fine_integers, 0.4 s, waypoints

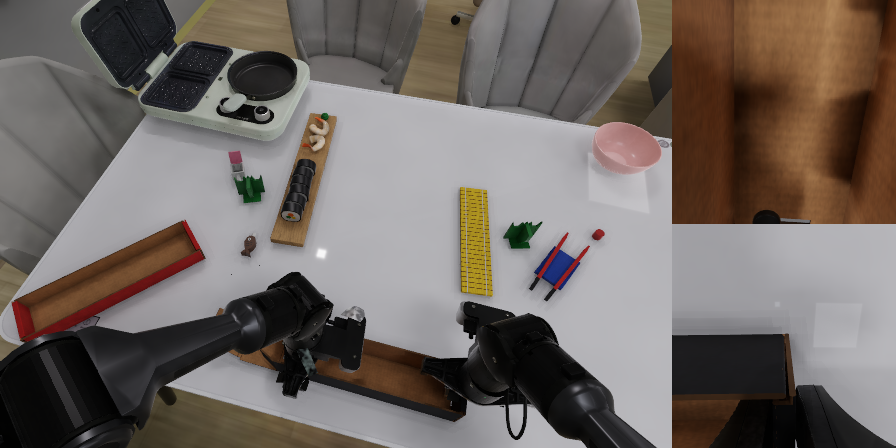R 278 -154 40, 1 1 -100, -4 -100 -1, 8. L 289 86 14, 0 -1 -100, -100 3 0, 82. Camera 105 -3 695, 54 12 -83, 22 -97 0
27818,-15363,4018,-31346,623,-95,838,28891,8559,1360,21846,-22535,94,8200

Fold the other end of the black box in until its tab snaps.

27860,-15150,4008,-31302,825,-53,0,28754,9789,4255,21827,-22501,71,8310
